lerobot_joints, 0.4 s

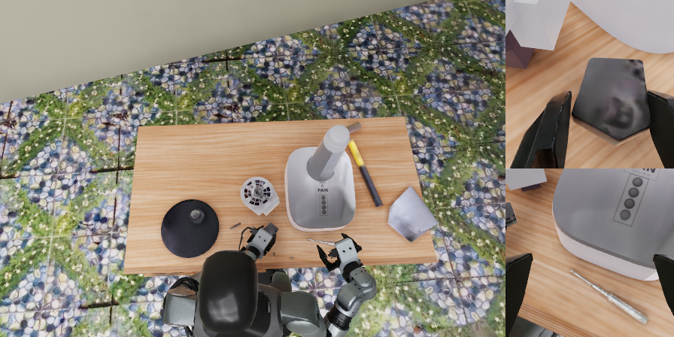R joints 12 -17 -51 -37 -1 42 79, 176 -277 180, 74 32 -59, 40 -92 -1, 82. L joints -23 14 -61 -5 -29 26 35, 224 -84 56, 68 -49 -54, -59 -81 -1, 47. Camera 66 -42 1169, 34 1 -94, 0 -100 -1
{"right_j1.pos": 12.1, "right_j2.pos": -17.0, "right_j3.pos": -50.7, "right_j4.pos": -37.4, "right_j5.pos": -0.6, "right_j6.pos": 42.5, "right_j7.pos": 79.4, "right_grip.pos": 100, "left_j1.pos": -23.3, "left_j2.pos": 13.8, "left_j3.pos": -61.0, "left_j4.pos": -4.6, "left_j5.pos": -29.4, "left_j6.pos": 25.6, "left_j7.pos": 34.6, "left_grip.pos": 57}

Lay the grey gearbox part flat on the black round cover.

{"right_j1.pos": 12.2, "right_j2.pos": -27.4, "right_j3.pos": -44.8, "right_j4.pos": -26.7, "right_j5.pos": -3.2, "right_j6.pos": 32.3, "right_j7.pos": 80.9, "right_grip.pos": 91, "left_j1.pos": -18.8, "left_j2.pos": 29.9, "left_j3.pos": -58.4, "left_j4.pos": -15.1, "left_j5.pos": -31.5, "left_j6.pos": 21.6, "left_j7.pos": 28.9, "left_grip.pos": 2}
